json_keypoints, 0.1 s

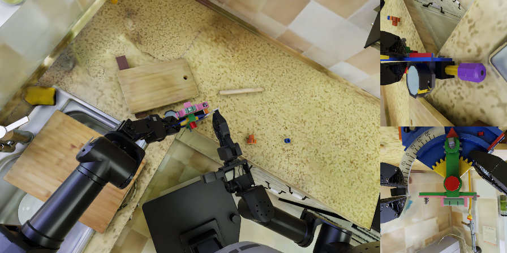R 458 -162 138, 100 -3 5, -5 -6 100, 14. L 483 -28 83, 3 -70 -71, 100 3 1, 6. Camera 363 79 799, 13 -20 -97, -36 -92 14
{"right": {"points": [338.4, -158.6, 131.8, 459.1, -161.3, 120.7, 457.3, -163.5, 155.0]}, "left": {"points": [479.8, 56.1, 168.7, 495.8, -28.0, 83.6, 469.8, -28.7, 83.4]}}

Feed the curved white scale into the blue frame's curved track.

{"right": {"points": [338.6, -159.5, 129.9, 458.9, -162.0, 125.1, 458.1, -163.3, 145.0]}, "left": {"points": [478.3, 54.9, 168.1, 490.3, -28.9, 82.4, 470.3, -29.3, 82.4]}}
